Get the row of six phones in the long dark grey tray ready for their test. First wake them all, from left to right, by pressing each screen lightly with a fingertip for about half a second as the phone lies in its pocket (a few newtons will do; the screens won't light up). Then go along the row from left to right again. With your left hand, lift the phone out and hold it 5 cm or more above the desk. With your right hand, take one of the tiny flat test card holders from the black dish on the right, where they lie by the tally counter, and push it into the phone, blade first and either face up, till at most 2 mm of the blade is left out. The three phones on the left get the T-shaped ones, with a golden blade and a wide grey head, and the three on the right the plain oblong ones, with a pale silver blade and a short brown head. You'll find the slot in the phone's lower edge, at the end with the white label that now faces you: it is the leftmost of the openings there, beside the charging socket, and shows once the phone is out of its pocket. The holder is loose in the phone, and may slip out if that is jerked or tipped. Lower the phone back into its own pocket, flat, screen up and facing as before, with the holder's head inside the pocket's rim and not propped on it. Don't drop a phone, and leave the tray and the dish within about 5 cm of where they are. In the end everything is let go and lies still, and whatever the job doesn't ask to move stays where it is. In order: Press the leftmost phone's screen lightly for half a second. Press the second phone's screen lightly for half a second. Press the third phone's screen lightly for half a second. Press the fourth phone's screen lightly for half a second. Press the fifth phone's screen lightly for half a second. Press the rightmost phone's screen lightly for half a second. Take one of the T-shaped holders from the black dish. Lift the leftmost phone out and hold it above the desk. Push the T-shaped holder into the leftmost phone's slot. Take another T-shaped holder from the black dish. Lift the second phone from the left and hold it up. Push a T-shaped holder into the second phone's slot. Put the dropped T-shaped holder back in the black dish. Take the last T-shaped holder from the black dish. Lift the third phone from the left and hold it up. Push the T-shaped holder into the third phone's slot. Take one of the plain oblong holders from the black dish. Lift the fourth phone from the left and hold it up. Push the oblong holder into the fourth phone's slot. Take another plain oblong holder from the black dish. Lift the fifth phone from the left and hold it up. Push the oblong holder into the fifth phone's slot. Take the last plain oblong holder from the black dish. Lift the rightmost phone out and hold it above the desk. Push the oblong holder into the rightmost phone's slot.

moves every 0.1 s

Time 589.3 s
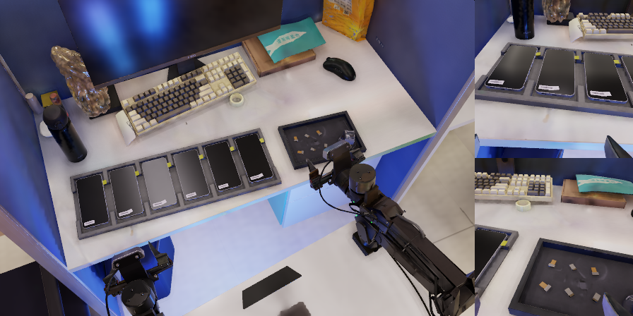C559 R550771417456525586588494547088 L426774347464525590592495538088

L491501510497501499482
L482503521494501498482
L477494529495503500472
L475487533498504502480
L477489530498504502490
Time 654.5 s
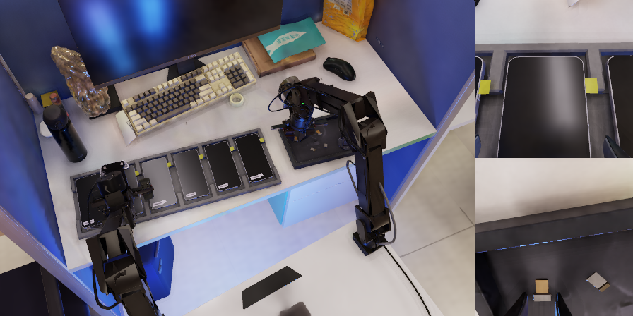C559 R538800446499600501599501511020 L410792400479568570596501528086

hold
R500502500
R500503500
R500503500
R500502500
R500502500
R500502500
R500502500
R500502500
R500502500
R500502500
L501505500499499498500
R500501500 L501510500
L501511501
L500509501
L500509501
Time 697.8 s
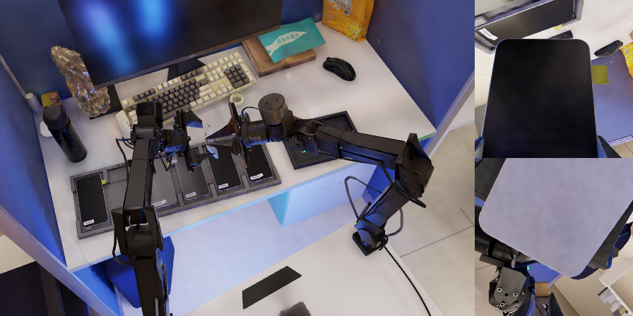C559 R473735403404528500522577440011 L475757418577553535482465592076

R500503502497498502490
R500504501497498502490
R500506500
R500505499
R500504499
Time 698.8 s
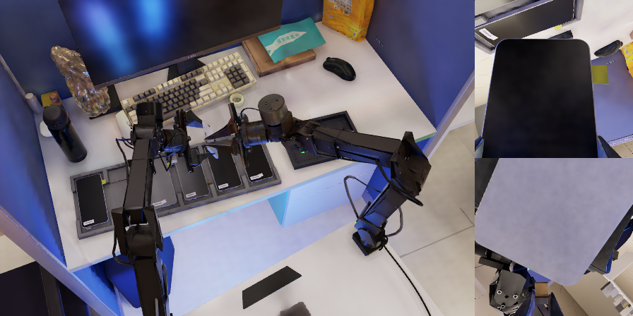C559 R472736403403526498522576438011 L475757418577553535482465592076

hold
hold
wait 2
R500502500
R501504501
R500503501
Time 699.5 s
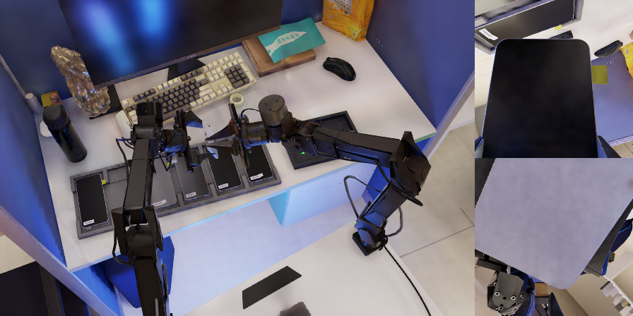C559 R473737403403526497522575438011 L475757418577553535482465592076

hold
R499502500
R498502500
R498502500
R498501501
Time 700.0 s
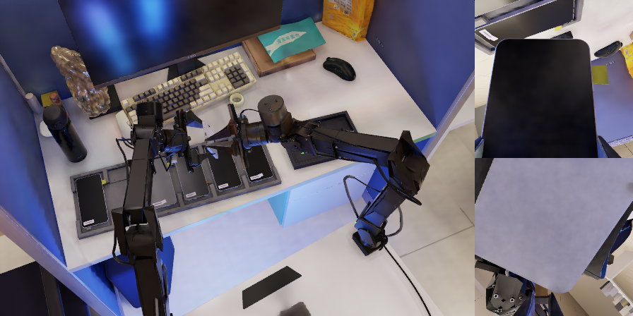C559 R472738404403526497522575438011 L475757418577554536482465592076

R498500501
R497500501
R497500500
R497501499
R498501499
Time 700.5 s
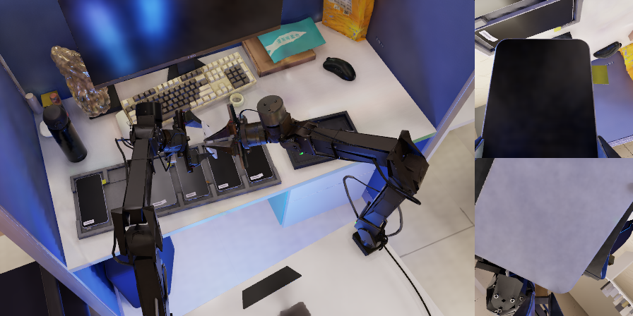C559 R472738404403525497522576438011 L474757418576554536481465592076

R499502498
R500502497498498502490
R502502496497495504490
R503502495493494504490
R502502495489494504490
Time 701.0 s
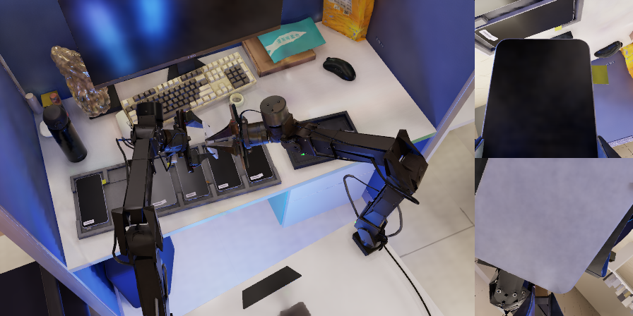C559 R473738404402520493520574436011 L475757418577554535482465592076

R501501496484496502490
R501501496481497501490
R501500497479498500490
R501500499477499499490
R500501500478500498490
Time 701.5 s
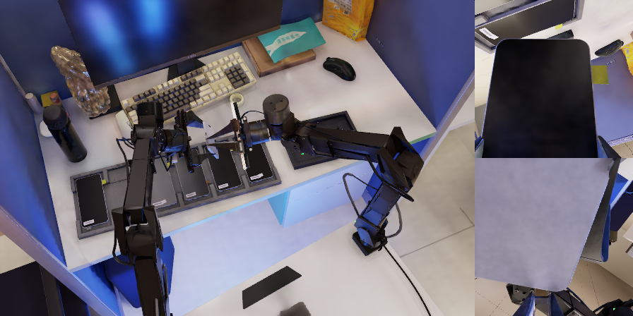C559 R473738404402514486519552417011 L475757418577553535482465592076

R500501501479501497490 L498501501
R499502502484501497490 L498501501
R499503502488501498490
R499503502493500498490
R499503503496500499490
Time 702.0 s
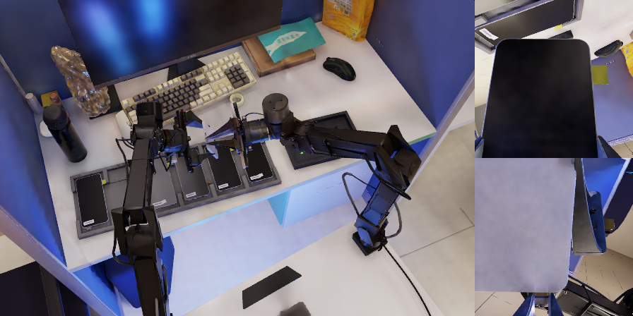C559 R473738405402513485519536409011 L475757418577553535482465592076

R500502502
R500501502
R500502502
R500502502
R500502502
R500502502
R500502502
R500501502
R500501502
R500502501
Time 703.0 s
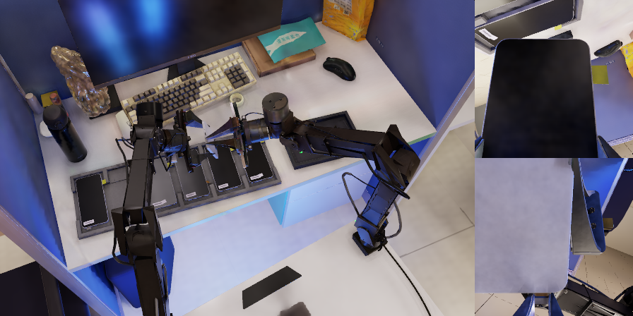C559 R473738405402513484520534408011 L475757418577553535482465592076

R500501501
R500501501
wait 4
R500500501
R499499501
R499499501500500500530
R500499501501500500530
R500499501501500500522
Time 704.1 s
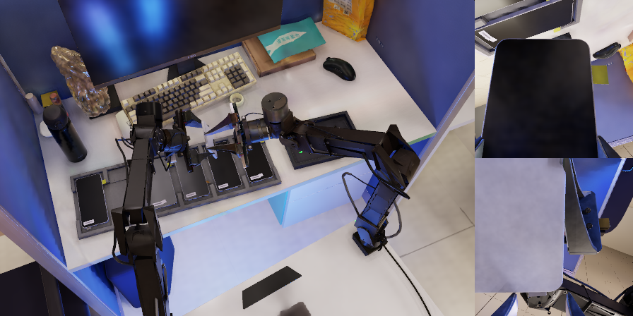C559 R473739405402514483520533408037 L474757418576554536481466592076

R499498502501501500505 L502499498
R499498502 L502499498
R500499502 L502499499
L502499499
L502499499
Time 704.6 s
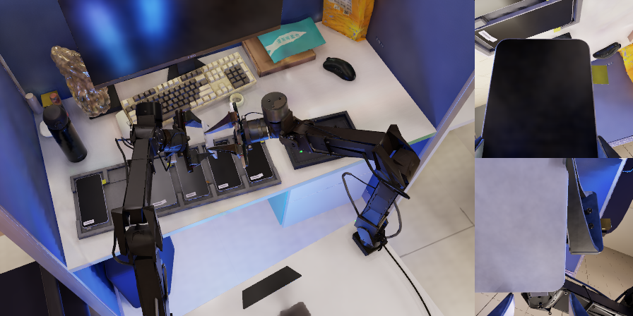C559 R472739405402514484520533408039 L474757418576554536481466592076

L502499499
R499495499
R498491497
R498489494500501499500
R498488490
